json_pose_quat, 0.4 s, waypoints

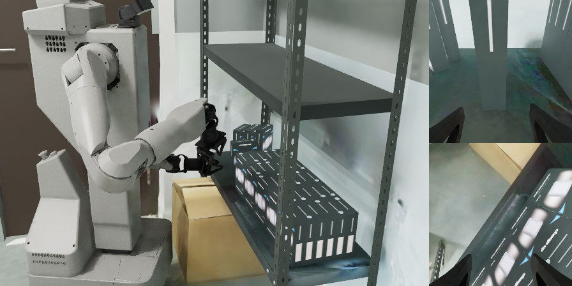R 418 -88 244, 13 32 -94, 51 79 34, 54. L 393 272 63, 92 37 -13, 37 -93 -1, 63. Camera 599 -1686 889, -11 93 -34, 99 11 0
{"right": {"position": [0.418, -0.088, 0.244], "rotation": [0.020, 0.276, 0.945, 0.176], "gripper": 0.054}, "left": {"position": [0.393, 0.272, 0.063], "rotation": [0.130, -0.738, -0.137, -0.648], "gripper": 0.063}}

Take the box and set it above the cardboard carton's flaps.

{"right": {"position": [0.417, -0.088, 0.244], "rotation": [0.015, 0.276, 0.946, 0.171], "gripper": 0.056}, "left": {"position": [0.390, 0.275, 0.070], "rotation": [0.136, -0.732, -0.143, -0.652], "gripper": 0.064}}
